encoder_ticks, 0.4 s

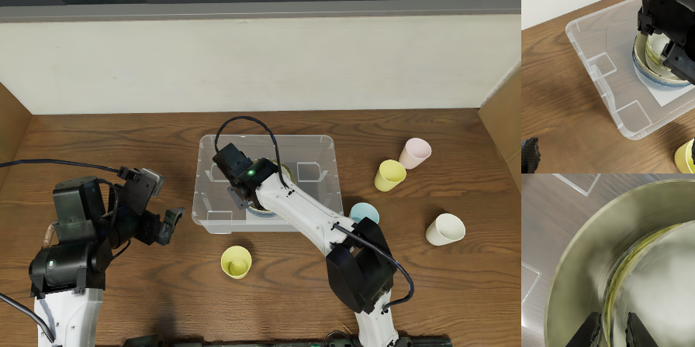R joints 41 119 102 -53 15 6, 396 28 121, 40 1 -92, 47 -86 20, 15. L joints 7 60 67 -52 28 26, 289 213 287, 67 -37 -64, -49 -87 0, 92. Camera 21 20 883, 49 -2 -87, -3 -100 1
2516,3406,3212,1441,2219,2116,15,2129,2729,2805,1452,2368,2343,92

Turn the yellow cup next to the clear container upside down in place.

2499,3359,3284,1372,2205,2101,15,1998,2659,2692,1505,2293,2274,93
